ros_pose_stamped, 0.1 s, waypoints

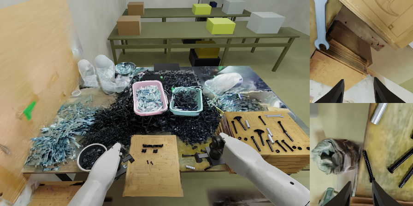R 568 -238 100, 1 -1 -100, 99 17 1, 27. L 494 285 91, -14 19 -97, -76 -65 -1, 39. Base. Camera 157 59 920, 74 2 -67, 1 -100 -1
right_pose: {position: {x: 0.5679, y: -0.2384, z: 0.1002}, orientation: {x: 0.646, y: 0.764, z: 0.002, w: 0.007}}
right_gripper: {position: 0.0275}
left_pose: {position: {x: 0.4939, y: 0.2845, z: 0.0913}, orientation: {x: -0.902, y: 0.415, z: 0.105, w: 0.055}}
left_gripper: {position: 0.0389}
base: {forward: 0.0000, left: 0.0000, turn_left: 0.000}

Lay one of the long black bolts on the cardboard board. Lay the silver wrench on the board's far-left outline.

right_pose: {position: {x: 0.5683, y: -0.2386, z: 0.1004}, orientation: {x: 0.647, y: 0.763, z: 0.001, w: 0.014}}
right_gripper: {position: 0.0278}
left_pose: {position: {x: 0.4939, y: 0.2845, z: 0.0911}, orientation: {x: -0.901, y: 0.417, z: 0.102, w: 0.054}}
left_gripper: {position: 0.0388}
base: {forward: 0.0189, left: -0.0008, turn_left: 0.000}
